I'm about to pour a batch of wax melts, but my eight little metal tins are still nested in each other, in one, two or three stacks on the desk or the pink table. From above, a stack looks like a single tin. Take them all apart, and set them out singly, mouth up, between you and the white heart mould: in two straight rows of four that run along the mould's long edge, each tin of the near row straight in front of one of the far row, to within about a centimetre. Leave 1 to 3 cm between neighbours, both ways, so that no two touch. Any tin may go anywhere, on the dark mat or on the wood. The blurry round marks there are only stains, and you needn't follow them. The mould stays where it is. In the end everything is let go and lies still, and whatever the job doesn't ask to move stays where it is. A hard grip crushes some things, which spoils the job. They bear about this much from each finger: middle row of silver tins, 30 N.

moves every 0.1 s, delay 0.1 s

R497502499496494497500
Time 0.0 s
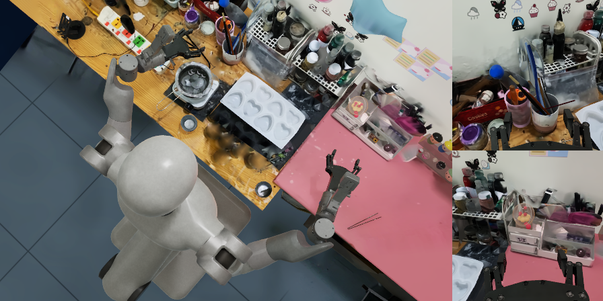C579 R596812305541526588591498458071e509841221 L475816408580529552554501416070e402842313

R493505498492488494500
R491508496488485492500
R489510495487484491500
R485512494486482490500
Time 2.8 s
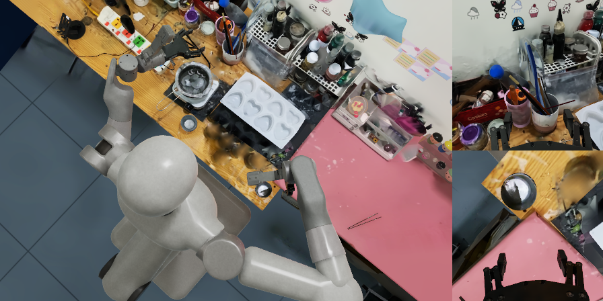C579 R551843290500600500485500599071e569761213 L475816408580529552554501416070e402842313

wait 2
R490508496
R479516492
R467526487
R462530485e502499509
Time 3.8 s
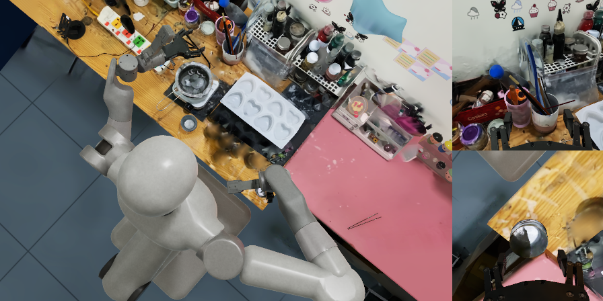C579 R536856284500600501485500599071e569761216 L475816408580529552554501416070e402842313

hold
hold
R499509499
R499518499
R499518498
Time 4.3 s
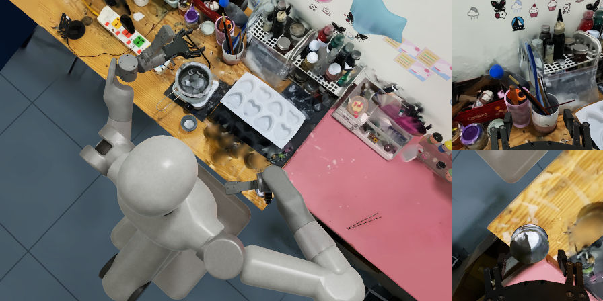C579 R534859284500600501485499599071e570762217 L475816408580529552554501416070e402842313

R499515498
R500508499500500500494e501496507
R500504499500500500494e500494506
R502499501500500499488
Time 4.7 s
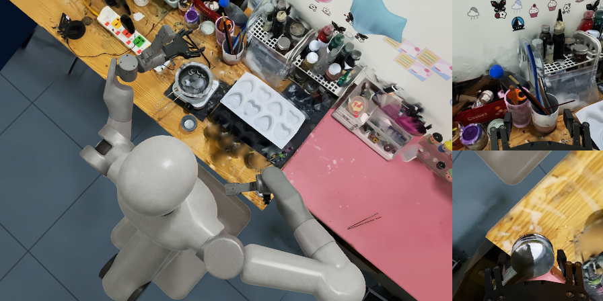C579 R534863283500600500485500599068e570763220 L475816408580529552554501416070e402842313

R500499501500501500488
R500499500500501500488
R501499501500500500488
R501493501500500500488
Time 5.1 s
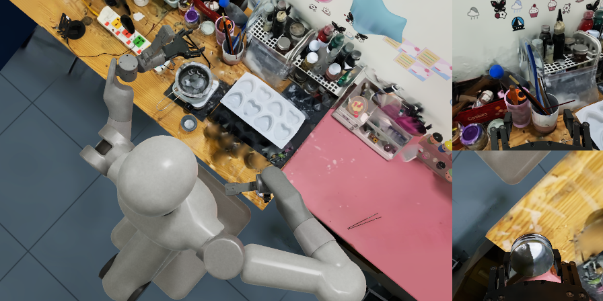C579 R534863283500600500485500599057e570761220 L475816408580529552554501416070e402842313

R501486501500500500494
R500478501501500500494
R500474501501500500494
R500483502501500500504
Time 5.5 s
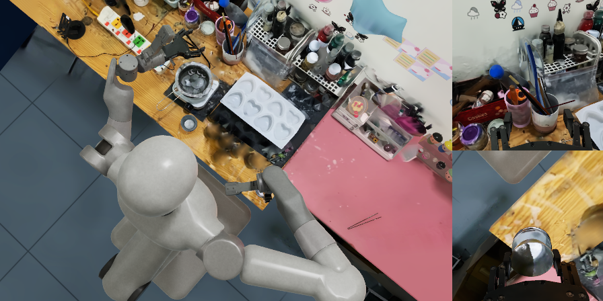C579 R534857283500600500485500599056e570760218 L475816408580529552554501416070e402842313

R500494502e499494501
Re500495502
hold
hold
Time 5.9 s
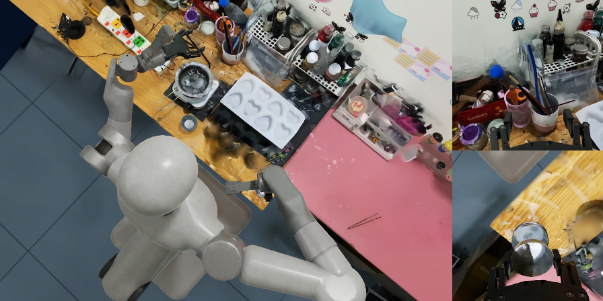C579 R534855283500600500485500599056e569758217 L475816408580529552554501416070e402842313

hold
R493500510
R488500521
R482502537
R476504547
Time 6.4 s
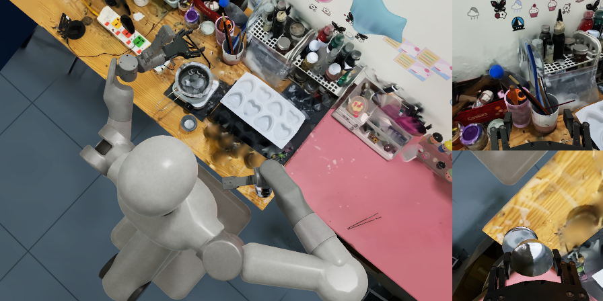C579 R531855289500600500485500599056e570757226 L475816408580529552554501416070e402842313

R472508552e493500573
R472511552e488505570
R476513546
R478514540
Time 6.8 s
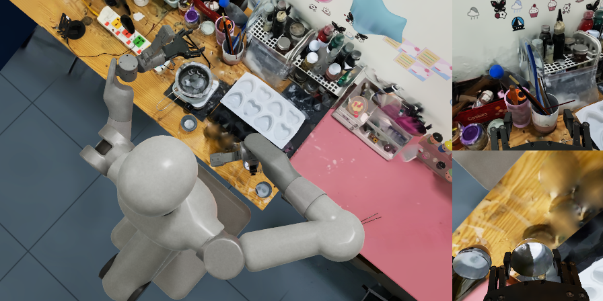C579 R521858309500600500485500599056e567757252 L475816408580529552554501416070e402842313

R484518527
R490522518
R496521507
R499517501
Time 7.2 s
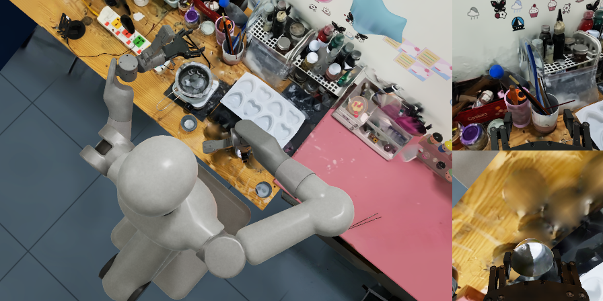C579 R515865319500600501485499599056e563763264 L475816408580529552554501416070e402842313

R501510499499500499515
R501505500499500499515
R501502500500501500511
R501501499
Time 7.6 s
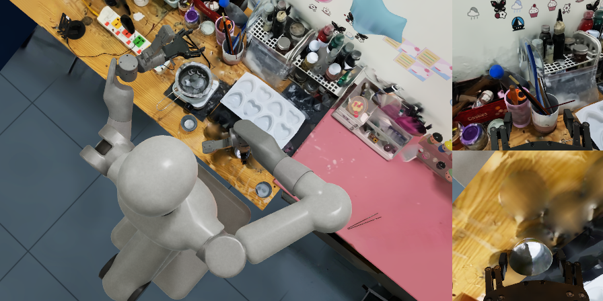C579 R515868320500600500484500599069e562765266 L475816408580529552554501416070e402842313

hold
hold
hold
R503491495
R504482492
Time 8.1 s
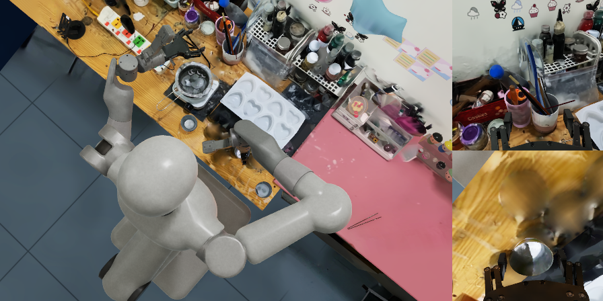C579 R515868319500600500485500599070e563764265 L475816408580529552554501416070e402842313

R514480478
R522484464
R530488448
R532489442
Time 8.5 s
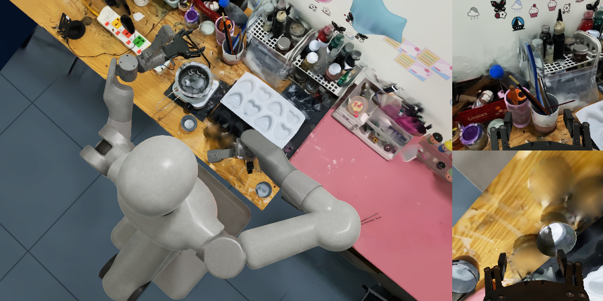C579 R519862311500600500485500599070e567760256 L475816408580529552554501416070e402842313

R529491447
R525493455
R519494466
R514495474
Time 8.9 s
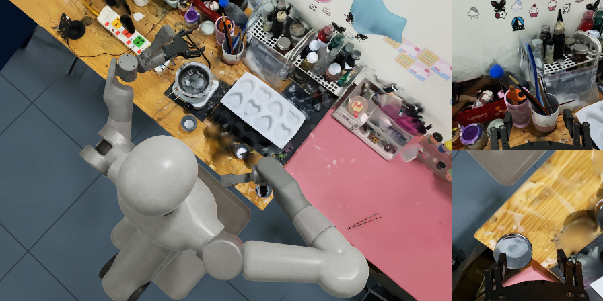C579 R531859290500600500485500599070e570756229 L475816408580529552554501416070e402842313

R507497488
R502499497
hold
hold
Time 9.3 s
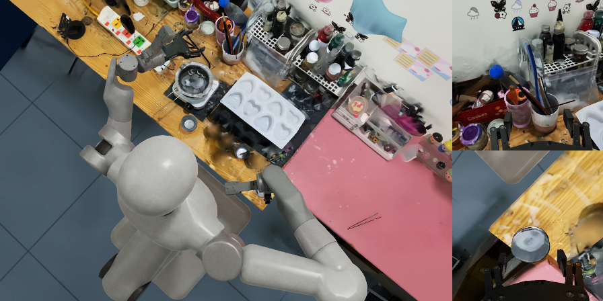C579 R534858283500600500486500599070e569757220 L475816408580529552554501416070e402842313

R501509500
R501519500
R500520498
R499516497
R500509499499499500494e502511501
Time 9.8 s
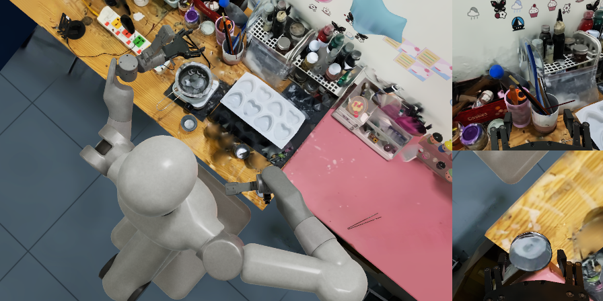C579 R534863283500600501486499599070e570758222 L475816408580529552554501416070e402842313

R500504499499499500494e501510498
R499500500500500500488
R500500500500500500488
R500499500500500500488
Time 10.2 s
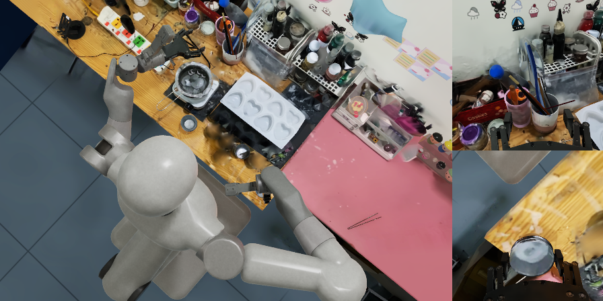C579 R534865283500600500485500599062e570761222 L475816408580529552554501416070e402842313

R501499500500500500488
R501493500500500500494
R500486500500500500494
R500478502501500500494
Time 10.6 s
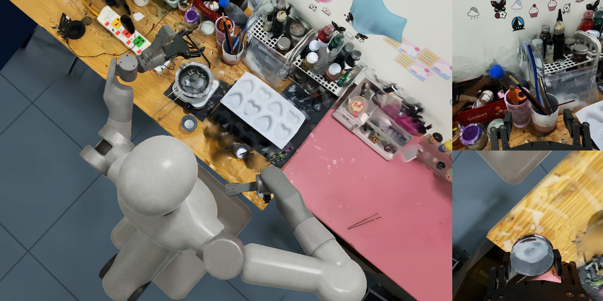C579 R534863283500600499485501599057e570761221 L475816408580529552554501416070e402842313

R501474502501500500504
R501483503
R501493503
hold
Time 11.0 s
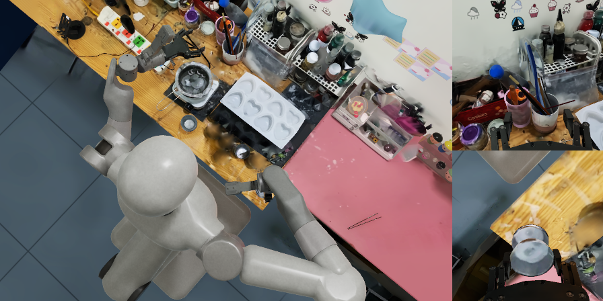C579 R534856283500600500485500599057e569758218 L475816408580529552554501416070e402842313

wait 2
R491499506
R481500512
R466502522
R457503527
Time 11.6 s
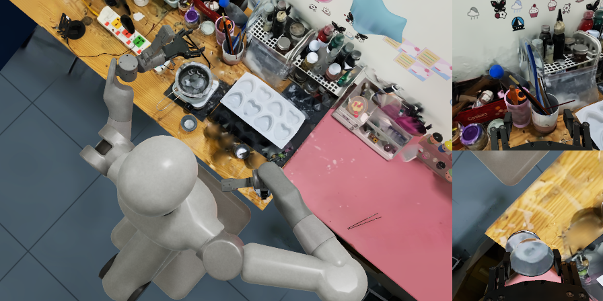C579 R529856287500600500486500599057e570758225 L475816408580529552554501416070e402842313

R453506530
R453509530
R458512527
R463513523
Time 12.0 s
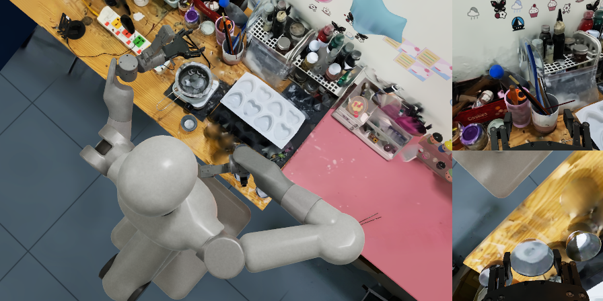C579 R512858298500600500486500599057e568761250 L475816408580529552554501416070e402842313

R474517515
R483521510
R492520504
R497517500
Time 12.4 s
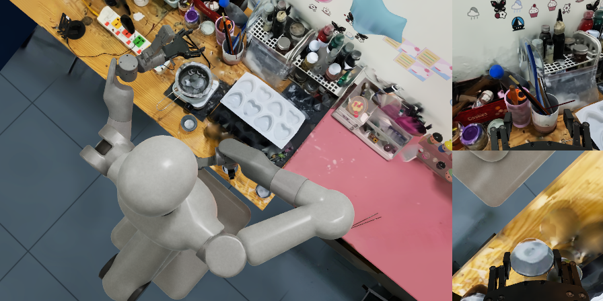C579 R503865304500600501485499599057e564767263 L475816408580529552554501416070e402842313

R500510499499500499514
R500505499499500499514
R499502499500500500511
R500502498
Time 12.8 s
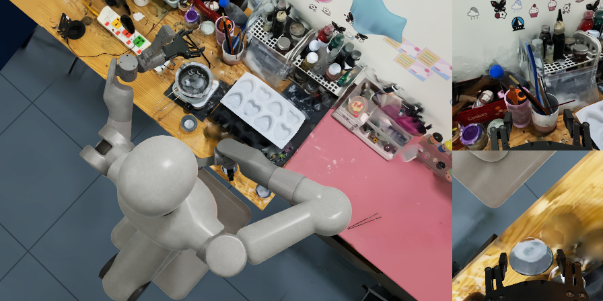C579 R502868305500600500485500599068e564769264 L475816408580529552554501416070e402842313

R500502499
hold
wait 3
R503491498
R506483496
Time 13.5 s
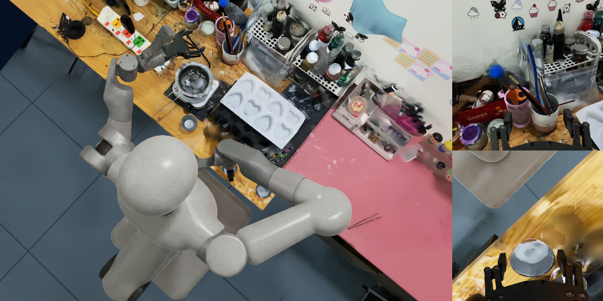C579 R503868304500600500485500599070e564769263 L475816408580529552554501416070e402842313

R521482488
R535486479
R548490470
R553491466
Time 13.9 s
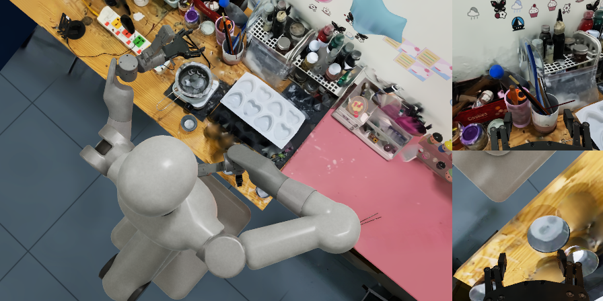C579 R512863298500600500484500599070e568763251 L475816408580529552554501416070e402842313

R549492469
R542493473
R531494480
R523495485
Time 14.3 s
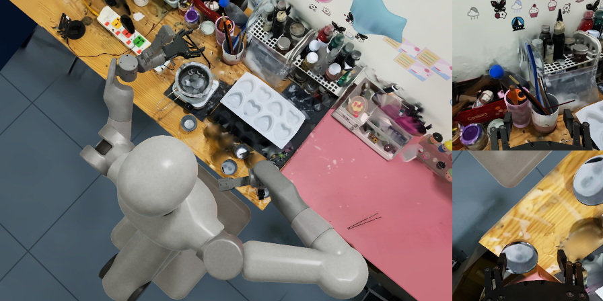C579 R530860286500600500484500599070e570759227 L475816408580529552554501416070e402842313

R512497493
R504498498
hold
hold
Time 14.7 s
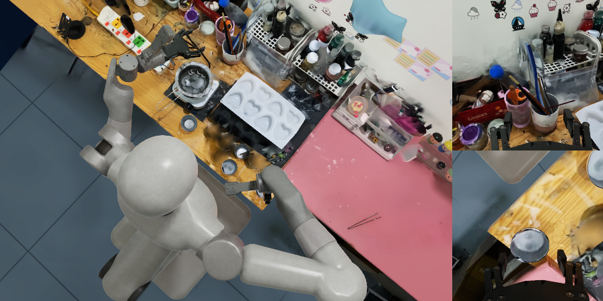C579 R534859283500600500485500599070e570759220 L475816408580529552554501416070e402842313

R501509499
R501518499
R500520497
R500516497
R500509499499500500494
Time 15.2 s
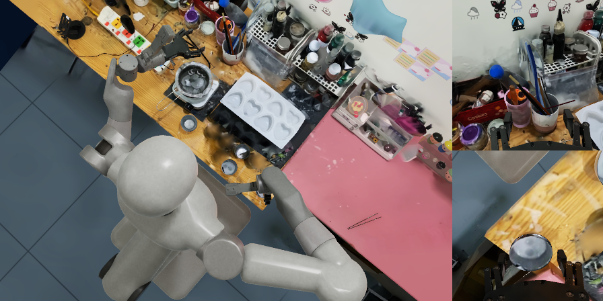C579 R535865283500600500485500599070e570760221 L475816408580529552554501416070e402842313

R499504499499500500494e501508499
R499500500500500500488e500508496
R499500500501500500488
R500499500500500500488
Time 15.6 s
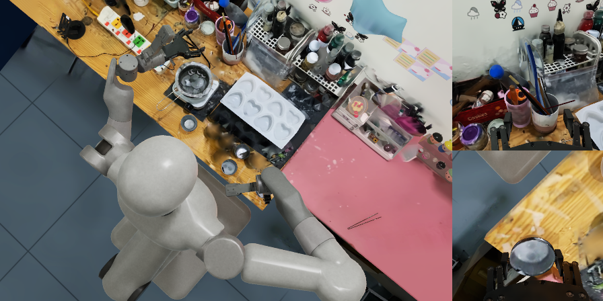C579 R535867283501600500485500599060e571762222 L475816408580529552554501416070e402842313

R500499500500501500488
R501493501500500500494
R500486501500500500494
R500478502501500500494
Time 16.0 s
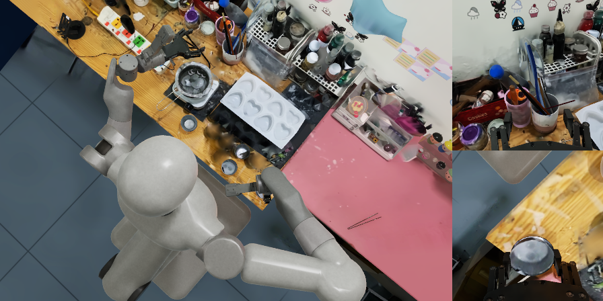C579 R534865282500600499485501599058e570762221 L475816408580529552554501416070e402842313

R501474502501500500504
R501483502
R501493502
hold
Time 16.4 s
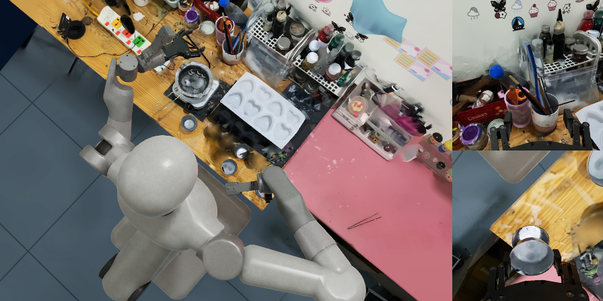C579 R535858283500600500485500599058e570760218 L475816408580529552554501416070e402842313

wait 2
R498499512
R497500523
R494502537
R492503544
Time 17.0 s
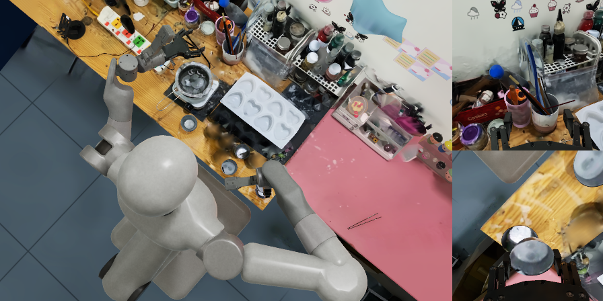C579 R534858287500600500485500599058e570759223 L475816408580529552554501416070e402842313

R492506544e498496552
R493510538e495498545
R497517524
R497523513
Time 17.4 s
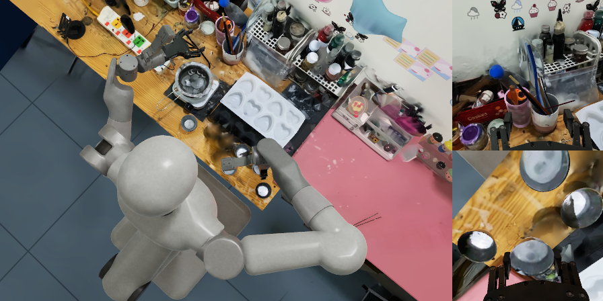C579 R531860305500600500485500599058e570759243 L475816408580529552554501416070e402842313

R498522504
R499518500
R499510499500500500514
R499505499500500500513
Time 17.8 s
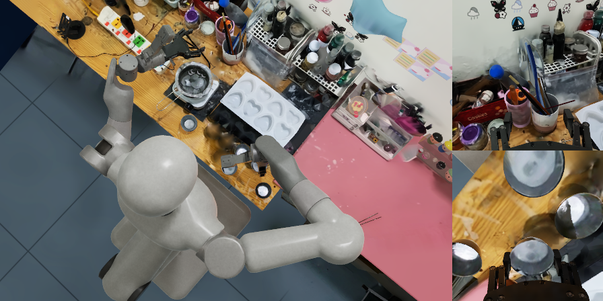C579 R531867307500600500485500599059e569762248 L475816408580529552554501416070e402842313

R499502499500500500511
R500502499
R500502499
R499502499
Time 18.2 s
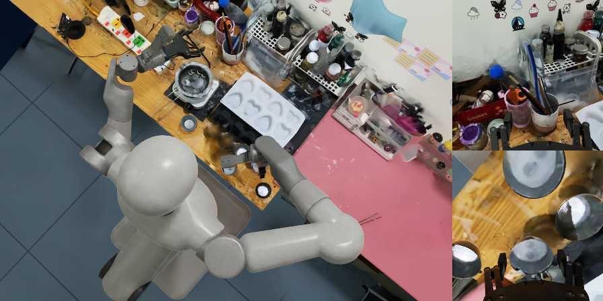C579 R531868307500600500485500599070e569762248 L475816408580529552554501416070e402842313

hold
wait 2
R501492496
R501483493
R506482478
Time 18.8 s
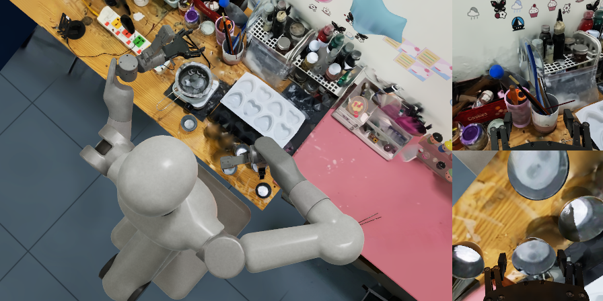C579 R530867305500600500485500599070e570762246 L475816408580529552554501416070e402842313

R508486464
R509491455
R508493456
R506495466
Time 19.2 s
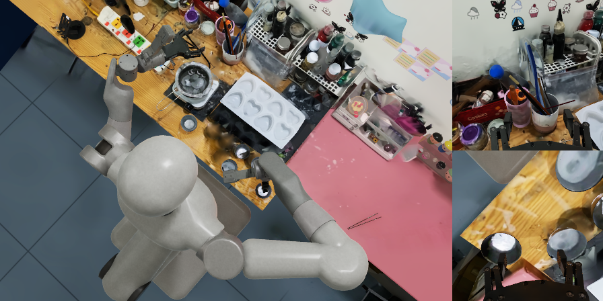C579 R533862291500600500485500599070e571759231 L475816408580529552554501416070e402842313

R504496474
R503497487
R502498496
R501499500
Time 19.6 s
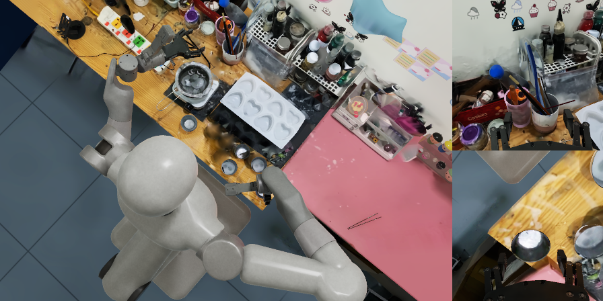C579 R534861283500600500485500599070e570759220 L475816408580529552554501416070e402842313

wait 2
R501510500
R501520500
R499521498
R498517498
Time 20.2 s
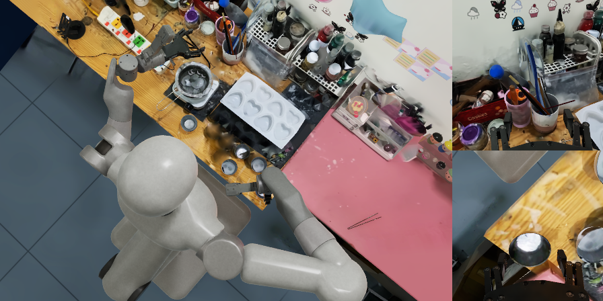C579 R535865283500600501485499599070e570760221 L475816408580529552554501416070e402842313

R499509499499500500494e501512501
R499504499499500500494e501511497
R499501500500500501488
R500500500500500500488
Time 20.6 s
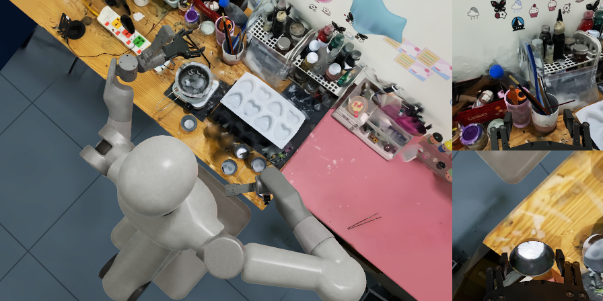C579 R534869283500600500485500599064e571763222 L475816408580529552554501416070e402842313

R501500500500500500488
R500500501500500500488
R500493501500500500494
R500486500500500500494
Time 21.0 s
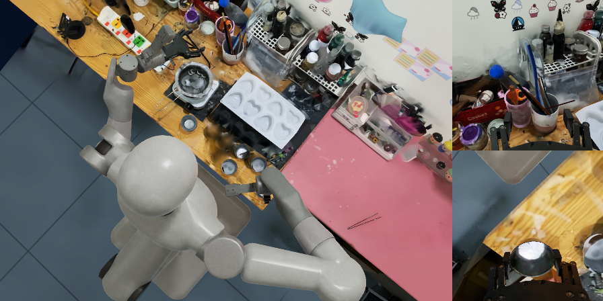C579 R534869282500600500485500599058e571764222 L475816408580529552554501416070e402842313

R500478501501500500494
R500474502501500500504
R501483503
R501493503
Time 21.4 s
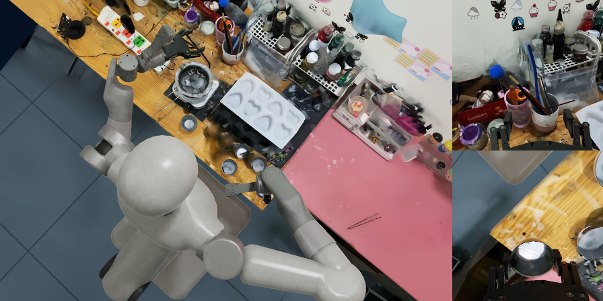C579 R534861282500600499485501599058e570761219 L475816408580529552554501416070e402842313

hold
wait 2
R490500506
R479501511
R467504517
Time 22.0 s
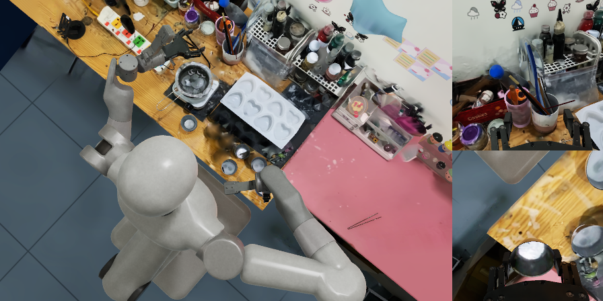C579 R533860283500600500486500599058e570761220 L475816408580529552554501416070e402842313

R461506520
R468513516
R478520510
R489520504
